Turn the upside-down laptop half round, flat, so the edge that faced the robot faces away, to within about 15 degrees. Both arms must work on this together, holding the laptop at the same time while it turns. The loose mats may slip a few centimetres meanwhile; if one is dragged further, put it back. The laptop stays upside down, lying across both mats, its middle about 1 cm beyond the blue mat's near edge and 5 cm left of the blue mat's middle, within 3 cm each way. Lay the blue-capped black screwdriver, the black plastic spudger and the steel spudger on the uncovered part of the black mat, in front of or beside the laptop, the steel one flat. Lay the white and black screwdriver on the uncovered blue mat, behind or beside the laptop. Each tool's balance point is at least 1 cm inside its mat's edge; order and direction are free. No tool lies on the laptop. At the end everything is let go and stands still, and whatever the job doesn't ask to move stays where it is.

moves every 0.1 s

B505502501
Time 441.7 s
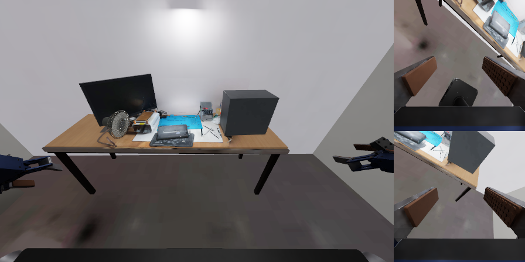C535 R625579330500562578588463530075 L376596317500584554581469550076 E500536

B510503501
B514505501
B517506501
B518507501
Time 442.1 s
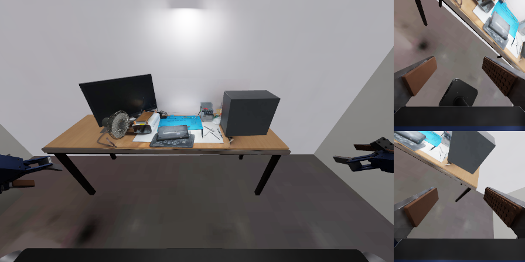C535 R627577333499562578587463531075 L377594318499584554580469550076 E500536

B518507501
B518507502
B518507502
B519507502
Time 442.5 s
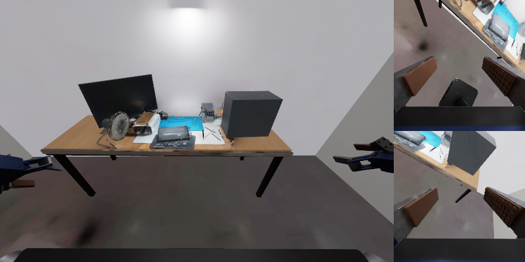C535 R624577330499562578588462530075 L375594317500584554581469550076 E500536

B519506501
B519506501
B518507501
B518507501
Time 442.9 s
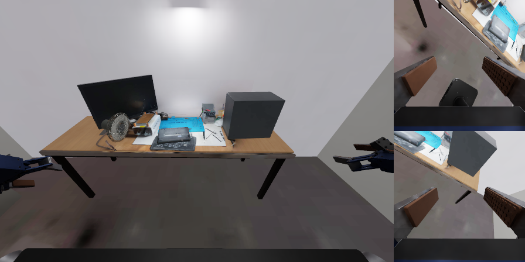C535 R628578332498562578587463532075 L378594316499584554580469551076 E500536

B518507501
B518507501
B519507502
B519507502
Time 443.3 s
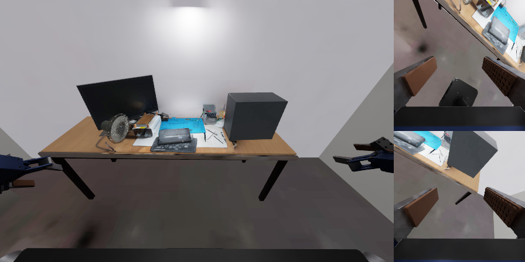C535 R629579332500562578588462530075 L379595319500584554581469550076 E500536

B519507502
B518507501
B518507501
B518507501
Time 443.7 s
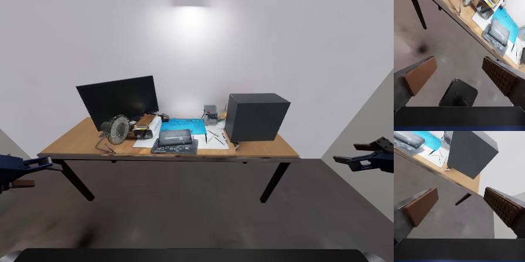C535 R628579328500562578588462530075 L378595317500584554581469549076 E500536

B518507501
B518507501
B519507502
B519506502
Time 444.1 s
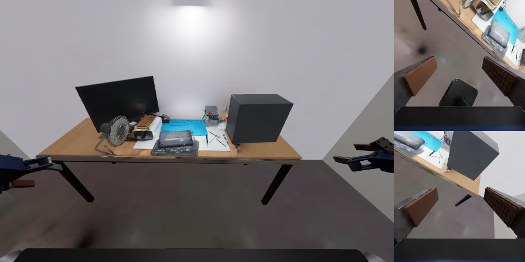C535 R631581330499562578588462530075 L381597317500584554581469550076 E500536

B519506502
B518507501
B518507501
B518507501
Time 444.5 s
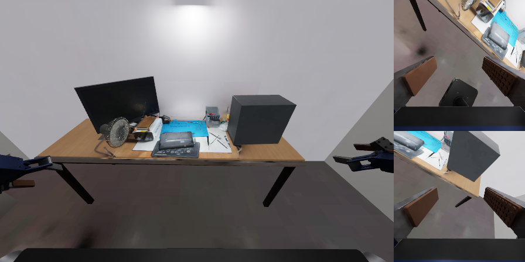C535 R625576331500562578588462530075 L375592320500584554581469549076 E500536

B518507501
B518507502
B518507502
B519507502
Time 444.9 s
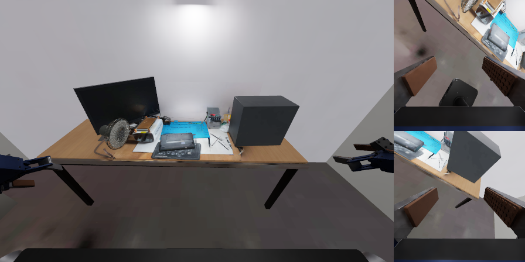C535 R627577332500562578588462530075 L377593320500584554581469550076 E500536

B519507501
B519507501
B519507501
B518507501
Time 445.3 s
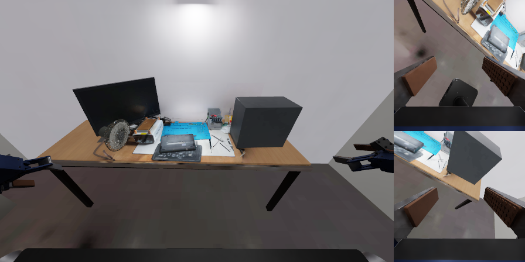C534 R626578328500562578588462529075 L376595318500584554581469549076 E500536

B518507502
B518507502
B518506501
B518506501
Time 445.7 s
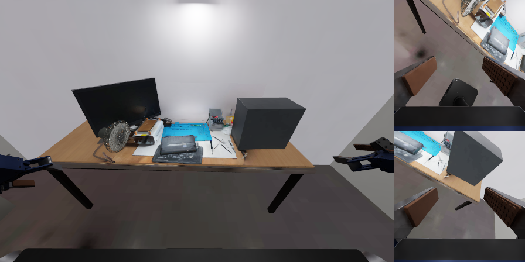C535 R623575333500562578588462530075 L373591321500584554581469549076 E500536

B518506501
B518507501
B519507501
B519507502
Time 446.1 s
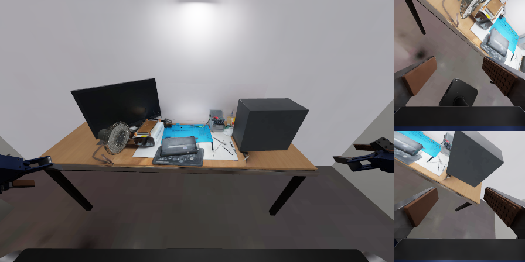C535 R627579332500562578588462530075 L377595319500584554581469550076 E500536

B519507502
B519507502
B518507501
B518507501
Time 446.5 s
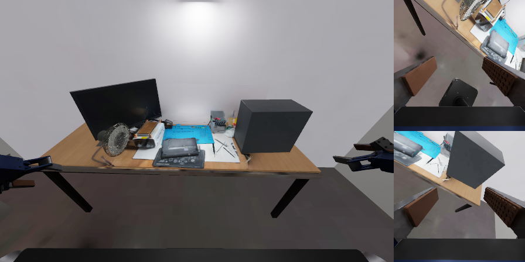C535 R624577333499562578588462531075 L375594319500584554581469550076 E500536

B518507501
B518507501
B518507502
B518507502
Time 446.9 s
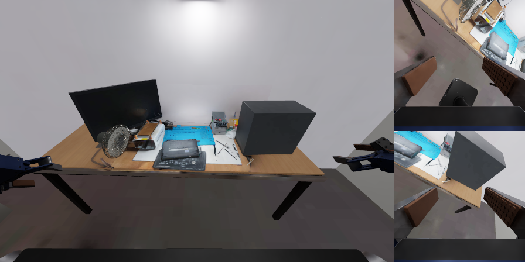C535 R625573332499562578588462530075 L375590319500584554581469550076 E500536

B519507502
B519507501
B519507501
B519507501
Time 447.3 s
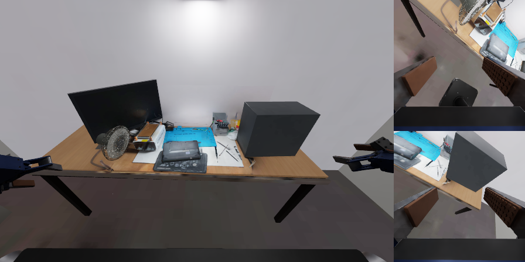C535 R627578331500562578588462530075 L377595319500584554581469550076 E500536

B518507501
B518506502
B518506502
B518506501
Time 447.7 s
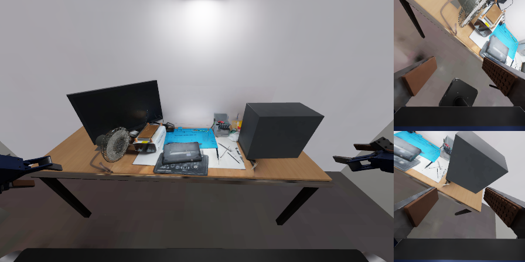C535 R626578331499562578588462530075 L376595318500584554581469550076 E500536

B518507501
B518507501
B519507502
B519507502
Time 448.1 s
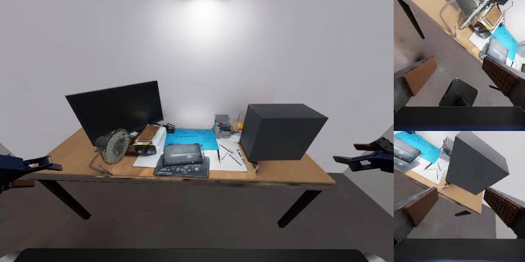C535 R627577329500562578588462530075 L377593319500584554581469549076 E500536

B519507501
B519507501
B518507501
B518507502
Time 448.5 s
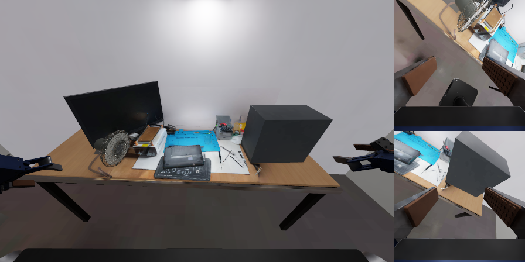C535 R625575327500562578588462530075 L375591314500584554581469550076 E500536

B518507502
B518507501
B518507501
B519507501
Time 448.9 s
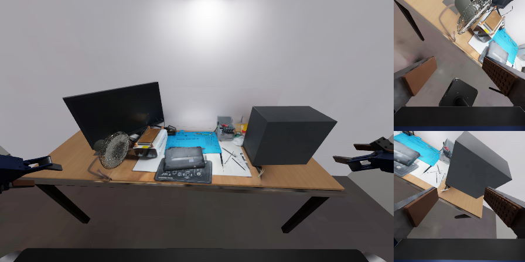C535 R626579329500562578588462530075 L377596316500584554581469550076 E500536

B519507501
B519507502
B518507502
B518506502
